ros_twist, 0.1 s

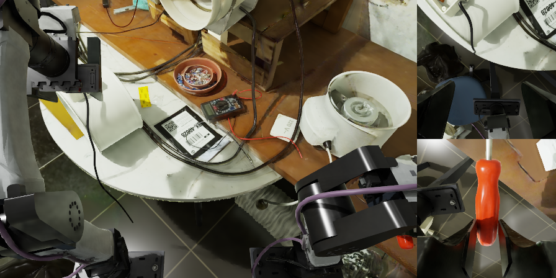R 33 -399 133, 31 0 -95, -16 -99 -5, 28. L 273 253 288, 49 1 -87, 0 -100 0, 87. Camera -118 5 697, 56 -2 -83, -3 -100 0

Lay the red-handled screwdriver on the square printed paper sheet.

right_twist: {linear: {x: 0.039, y: -0.086, z: -0.040}, angular: {x: -0.04, y: 0.00, z: -0.07}}
right_gripper: {position: 0.012}
left_twist: {linear: {x: 0.000, y: 0.000, z: 0.000}, angular: {x: 0.00, y: 0.00, z: 0.00}}
left_gripper: {position: 0.087}
